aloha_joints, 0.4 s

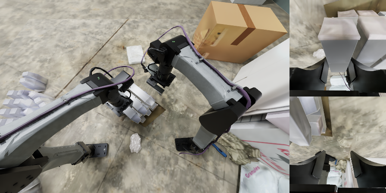R joints 30 117 117 -89 0 -16, 311 -140 173, 1 0 -100, 73 -69 1, 71. L joints -42 97 81 -72 0 -88, 208 78 133, 2 -2 -100, 72 -69 3, 49. Camera 96 -5 613, 37 -5 -93, -6 -100 3
[-0.725, 1.691, 1.414, -1.263, -0.001, -1.533, 0.56, 0.527, 2.044, 2.034, -1.555, 0.001, -0.287, 0.82]

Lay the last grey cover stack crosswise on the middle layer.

[-0.727, 1.701, 1.432, -1.244, -0.005, -1.540, 0.41, 0.527, 2.044, 2.034, -1.555, 0.001, -0.287, 0.83]
